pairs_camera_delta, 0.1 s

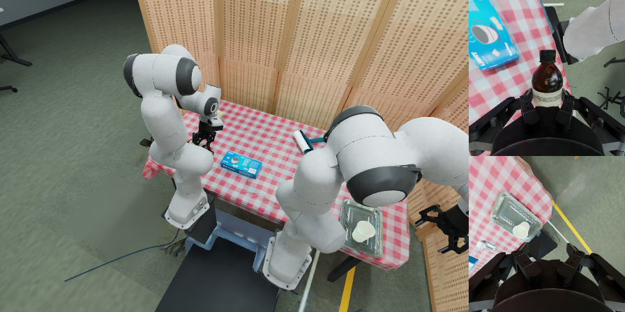R 652 273 780, -26 70 67, 33 71 -62, 85. L -172 -45 1246, -23 87 44, -72 16 -68, 60. Camera 1030, 0 -65 -76

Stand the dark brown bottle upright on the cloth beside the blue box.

R: position x=+0 y=+0 z=+0 grip=-1 | L: position x=+32 y=-25 z=+9 rotation rx=-9.5 ry=+6.9 rz=-6.6 grip=-39
